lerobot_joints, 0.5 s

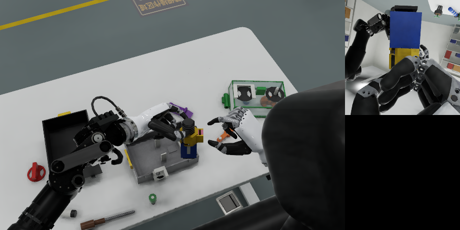R joints -11 -13 65 89 -128 -43 32, 346 -90 228, 25 97 2, 45 -14 88, 44, tips -68 107 188, -75 174 205, -73 119 151, -92 124 140, -112 129 130. L joints -56 27 -31 -88 40 -20 23, 367 -37 256, -47 -88 -13, 87 -42 -26, 29, tips 49 113 185, 52 179 195, 53 126 143, 74 131 135, 94 134 126. Camera -26 173 968, 51 -22 -83, -39 -92 0
{"right_j1.pos": -10.7, "right_j2.pos": -12.5, "right_j3.pos": 65.2, "right_j4.pos": 89.4, "right_j5.pos": -128.2, "right_j6.pos": -43.3, "right_j7.pos": 31.7, "right_grip.pos": 48, "right_thumb_x.pos": -68.4, "right_thumb_y.pos": 107.5, "right_thumb_z.pos": 188.3, "right_index_x.pos": -74.9, "right_index_y.pos": 173.6, "right_index_z.pos": 204.6, "right_middle_x.pos": -72.7, "right_middle_y.pos": 119.1, "right_middle_z.pos": 151.2, "right_ring_x.pos": -92.2, "right_ring_y.pos": 123.7, "right_ring_z.pos": 140.1, "right_little_x.pos": -111.8, "right_little_y.pos": 128.6, "right_little_z.pos": 130.0, "left_j1.pos": -55.5, "left_j2.pos": 26.7, "left_j3.pos": -30.9, "left_j4.pos": -87.7, "left_j5.pos": 39.9, "left_j6.pos": -20.0, "left_j7.pos": 23.0, "left_grip.pos": 32, "left_thumb_x.pos": 48.8, "left_thumb_y.pos": 113.1, "left_thumb_z.pos": 184.9, "left_index_x.pos": 52.3, "left_index_y.pos": 179.0, "left_index_z.pos": 195.5, "left_middle_x.pos": 53.1, "left_middle_y.pos": 126.2, "left_middle_z.pos": 143.4, "left_ring_x.pos": 74.0, "left_ring_y.pos": 130.9, "left_ring_z.pos": 134.9, "left_little_x.pos": 94.4, "left_little_y.pos": 134.4, "left_little_z.pos": 126.3}

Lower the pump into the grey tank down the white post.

{"right_j1.pos": -9.8, "right_j2.pos": -7.4, "right_j3.pos": 65.4, "right_j4.pos": 87.5, "right_j5.pos": -132.0, "right_j6.pos": -43.6, "right_j7.pos": 32.0, "right_grip.pos": 45, "right_thumb_x.pos": -68.4, "right_thumb_y.pos": 107.4, "right_thumb_z.pos": 188.3, "right_index_x.pos": -74.8, "right_index_y.pos": 173.7, "right_index_z.pos": 204.6, "right_middle_x.pos": -72.7, "right_middle_y.pos": 119.1, "right_middle_z.pos": 151.2, "right_ring_x.pos": -92.2, "right_ring_y.pos": 123.7, "right_ring_z.pos": 140.1, "right_little_x.pos": -111.8, "right_little_y.pos": 128.6, "right_little_z.pos": 130.0, "left_j1.pos": -55.5, "left_j2.pos": 26.7, "left_j3.pos": -30.9, "left_j4.pos": -87.7, "left_j5.pos": 39.9, "left_j6.pos": -20.0, "left_j7.pos": 23.0, "left_grip.pos": 0, "left_thumb_x.pos": 48.8, "left_thumb_y.pos": 112.9, "left_thumb_z.pos": 184.9, "left_index_x.pos": 52.3, "left_index_y.pos": 179.0, "left_index_z.pos": 195.5, "left_middle_x.pos": 53.1, "left_middle_y.pos": 126.2, "left_middle_z.pos": 143.4, "left_ring_x.pos": 74.0, "left_ring_y.pos": 130.9, "left_ring_z.pos": 134.9, "left_little_x.pos": 94.4, "left_little_y.pos": 134.4, "left_little_z.pos": 126.3}
